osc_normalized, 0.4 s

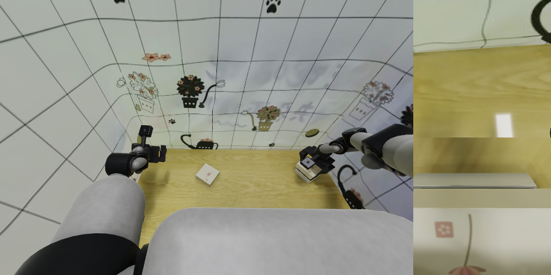R 467 -456 61, -1 -1 -100, 87 49 -1, 88. L 467 289 179, 74 -7 -67, -9 -100 1, 89. Base. Camera 63 58 687, 69 1 -72, 1 -100 0

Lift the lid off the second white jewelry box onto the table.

[0.055, 0.050, -0.003, 0.031, -0.046, 0.005, -0.93, 0.000, 0.000, 0.000, 0.000, 0.000, 0.000, -0.98, 0.000, 0.000, 0.000]
